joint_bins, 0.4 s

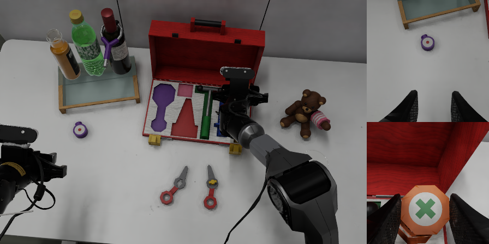R joints 29 131 -87 -77 33 88, 540 -132 73, 78 -14 -61, -5 -99 16, 43. L joints -5 49 -39 2 47 -2, 233 295 224, 58 -2 -82, -3 -100 1, 30. Camera 4 -22 954, 42 4 -91, 10 -99 0

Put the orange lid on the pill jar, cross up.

119 125 125 169 109 98 0 128 128 128 128 128 128 77
